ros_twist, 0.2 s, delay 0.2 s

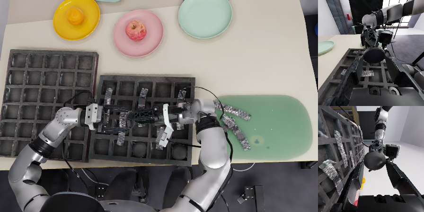R 277 -12 141, -10 99 -2, 1 2 100, 48. L 274 9 142, -1 -98 -19, -100 1 2, 49. Camera 147 -203 867, 22 16 -96, 2 -99 -16

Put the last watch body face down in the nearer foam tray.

right_twist: {linear: {x: -0.004, y: 0.003, z: -0.004}, angular: {x: 0.01, y: 0.01, z: 0.01}}
right_gripper: {position: 0.037}
left_twist: {linear: {x: -0.003, y: -0.001, z: 0.003}, angular: {x: 0.00, y: 0.02, z: 0.01}}
left_gripper: {position: 0.064}
